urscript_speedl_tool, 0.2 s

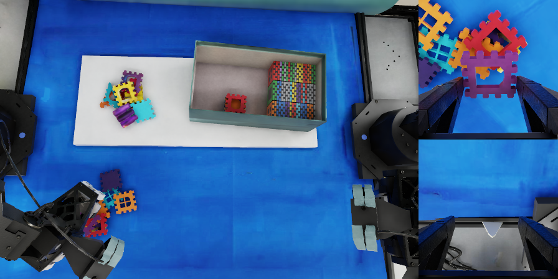R 354 529 -35, 2 100 0, 2 0 100, 58. L -223 591 -50, 1 100 1, -56 1 -83, 46. Camera 655, 6 98 20, 100 -6 0

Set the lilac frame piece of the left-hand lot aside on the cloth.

speedl(in_tool([0.000, 0.000, 0.000, 0.00, 0.00, 0.00]), a=5) # right
rq_move(15) # right
speedl(in_tool([0.030, -0.039, 0.009, 0.00, 0.00, -0.17]), a=5) # left
rq_move(92) # left
